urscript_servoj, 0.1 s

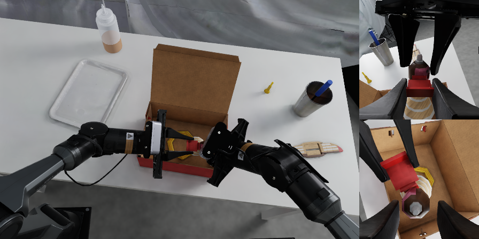R joints 31 73 -53 13 41 -40, 227 -61 214, 35 48 -80, 92 -34 20, 39. L joints -26 83 -38 77 -56 -32, 222 -4 215, 16 -96 -24, -94 -8 -32, 27. Camera -2 14 851, 42 2 -91, 14 -99 5
servoj([0.5347, 1.2777, -0.9195, 0.2231, 0.7115, -0.6909]) # right
rq_move(154) # right
servoj([-0.4584, 1.4513, -0.6562, 1.3471, -0.9850, -0.5666]) # left
rq_move(187) # left

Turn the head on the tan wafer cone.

servoj([0.5327, 1.2818, -0.9198, 0.2335, 0.7118, -0.7001]) # right
rq_move(156) # right
rq_move(204) # left
